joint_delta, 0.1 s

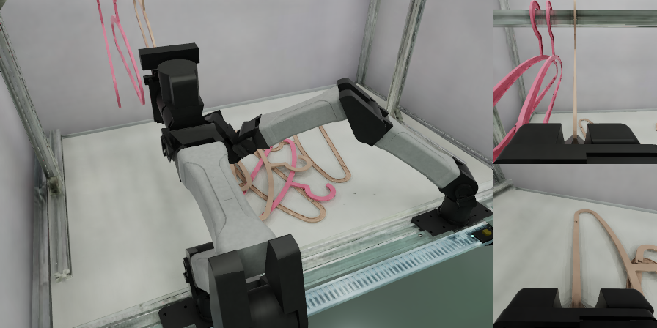R joints 59 148 121 -13 39 25, 410 181 12, 85 17 -50, 23 -97 5, 12. L joints -2 34 39 -3 1 0, 284 287 299, 100 -7 4, -7 -100 0, 3. Camera -414 422 629, 75 -33 -58, -41 -91 0

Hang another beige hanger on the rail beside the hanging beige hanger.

R500486524463500500488 L502501601353502503497
